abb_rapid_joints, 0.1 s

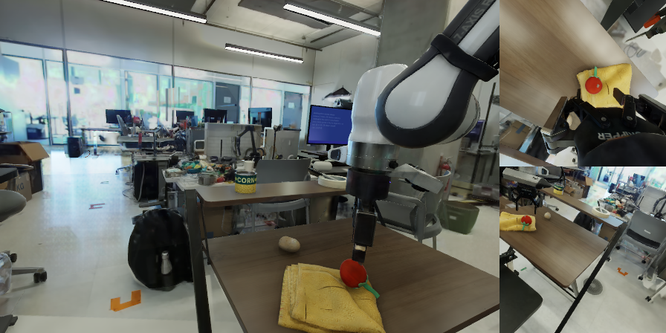R joints 3 36 8 -116 -10 151 -26, 579 119 94, -1 1 -100, -70 71 1, 76. Camera 252 505 335, 90 -39 -18, -38 -92 6
MoveAbsJ [2.9,35.6,7.8,-116.1,-10.0,150.9,-26.5], vmax, fine, tool0;
g_MoveTo 76.1;

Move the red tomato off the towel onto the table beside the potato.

MoveAbsJ [3.7,40.6,6.7,-114.1,-10.9,153.9,-26.0], vmax, fine, tool0;
g_MoveTo 75.8;
